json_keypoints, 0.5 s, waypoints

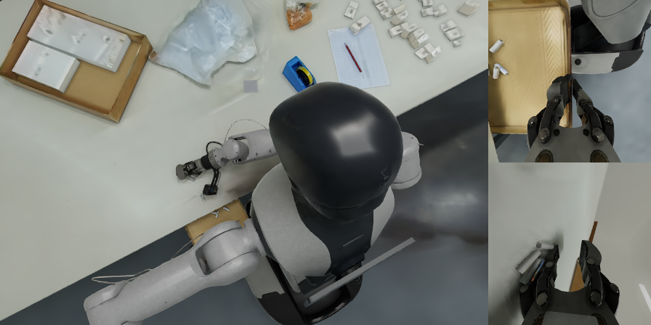R 321 307 26, 14 91 -39, 5 38 92, 39. L -18 298 -36, -1 -55 -84, -100 2 0, 2. Camera 53 172 1200, 16 -9 -98, -47 -88 0
{"right": {"points": [304.3, 198.0, 72.5, 319.5, 296.1, -1.2, 322.7, 318.8, 53.5]}, "left": {"points": [-16.7, 363.4, 64.5, -28.7, 297.8, -35.9, -6.9, 297.5, -35.9]}}

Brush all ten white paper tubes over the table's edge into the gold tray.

{"right": {"points": [237.0, 201.6, 69.8, 239.0, 300.5, -4.4, 239.1, 323.7, 50.7]}, "left": {"points": [-16.6, 363.4, 64.4, -27.7, 297.8, -35.9, -7.7, 297.5, -35.9]}}
